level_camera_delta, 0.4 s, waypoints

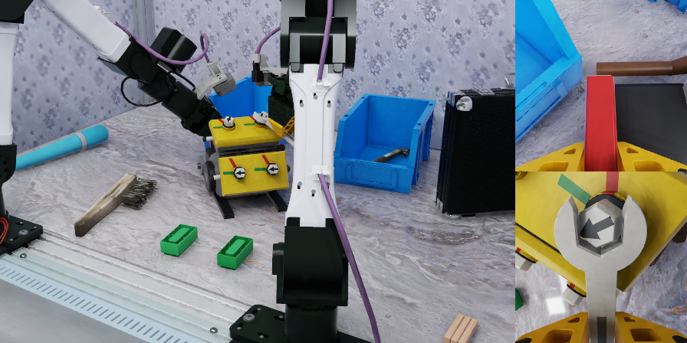R 44 366 1048, -30 95 2, 66 19 72, 14. L -73 427 1214, 73 65 20, 26 0 -96, 16. Camera 513, 0 39 92, 100 1 0

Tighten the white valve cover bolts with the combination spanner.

R496500496516510480486 L500500501499501501484
